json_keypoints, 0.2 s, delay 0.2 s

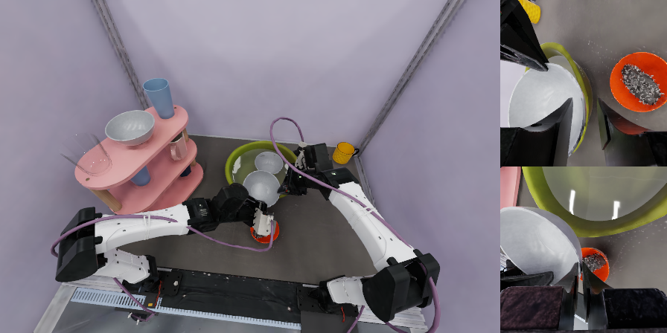R 305 -124 209, 43 49 -76, 13 -87 -48, 4. L 234 -59 189, 35 -79 -51, -76 8 -65, 29. Camera -87 -35 827, 62 4 -79, 9 -100 2
{"right": {"points": [252.7, -182.4, 299.5, 303.1, -113.3, 214.4, 306.2, -134.2, 202.7]}, "left": {"points": [191.8, 34.9, 250.4, 215.1, -57.4, 173.3, 252.5, -61.5, 205.4]}}

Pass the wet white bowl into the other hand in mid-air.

{"right": {"points": [252.7, -182.3, 299.5, 303.3, -115.1, 213.5, 305.9, -132.4, 203.8]}, "left": {"points": [191.9, 34.6, 250.7, 226.3, -59.0, 183.2, 241.4, -60.7, 196.2]}}
